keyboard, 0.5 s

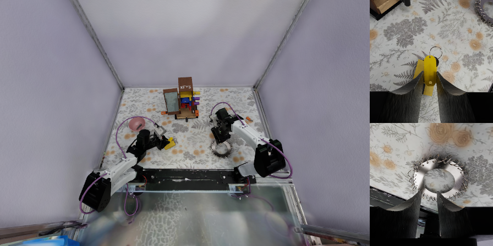R 205 876 376, -18 98 10, 89 12 43, 31. L -129 877 387, 74 42 53, 63 -15 -76, 22. Camera 957, -2 86 51, 100 2 0

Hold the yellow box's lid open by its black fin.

R> a36 s1 i1 q10 L> a52 f3 w15 e2 j4 x22
